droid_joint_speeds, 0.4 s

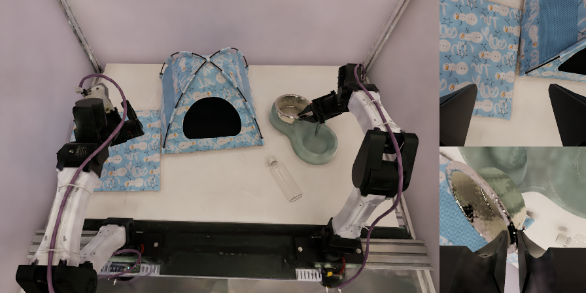R joints -4 104 83 -45 -21 63, 415 -251 137, 41 32 -86, -78 -36 -51, 11. L joints 0 52 56 -37 -3 -18, 284 308 242, 83 6 -56, 22 -95 22, 89. Camera -181 8 945, 50 3 -87, 3 -100 -1

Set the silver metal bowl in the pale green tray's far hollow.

[-0.02, 0.09, 0.08, -0.05, 0.00, -0.01, 1.00, 0.00, 0.00, 0.00, 0.00, 0.00, 0.00, 0.00]
